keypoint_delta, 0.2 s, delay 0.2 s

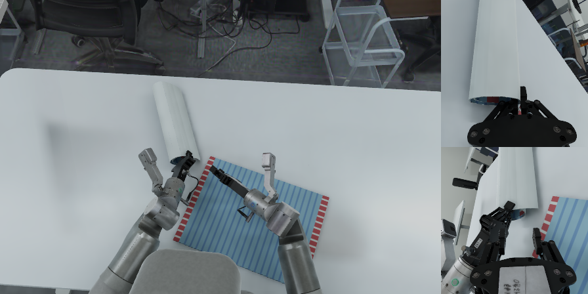R 5 1091 505, -66 29 69, 51 85 14, 38. L -93 1119 577, 20 38 90, 65 -74 17, 3. Camera 1176, 1 88 48, 100 -1 0

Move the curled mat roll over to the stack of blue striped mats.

R487506498502499500494493498 L503506500497504499503497501
